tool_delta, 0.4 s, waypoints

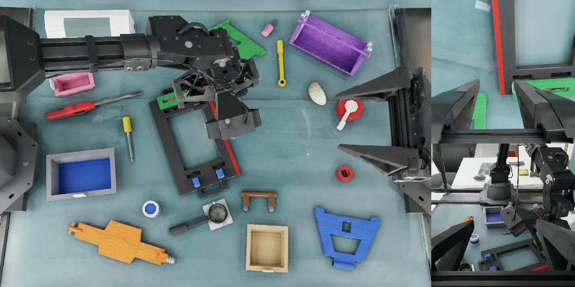R 182 485 161, -100 0 3, 3 -2 100, 65. L 1 703 281, -3 100 1, -95 -3 -30, 36. Camera 783, 0 97 26, 100 0 0

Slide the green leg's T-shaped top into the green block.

R500500500500500500500 L392469493503499508499
